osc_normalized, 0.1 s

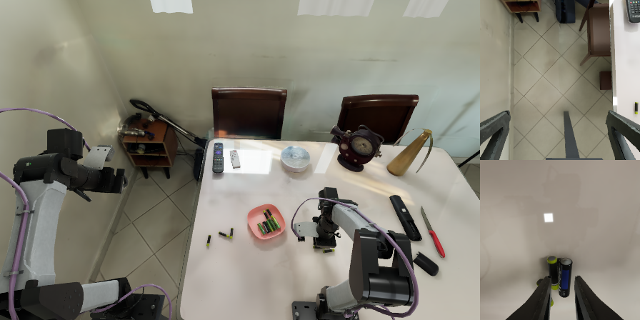R 230 -324 39, 0 -1 -100, 100 -3 0, 21. L 277 356 305, 48 1 -88, -1 -100 -2, 90. Camera -109 -49 885, 64 2 -76, 4 -100 0

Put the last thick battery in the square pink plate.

[0.001, 0.000, -0.016, 0.000, 0.000, 0.000, 0.55, 0.000, 0.000, 0.000, 0.000, 0.000, 0.000, -1.00]
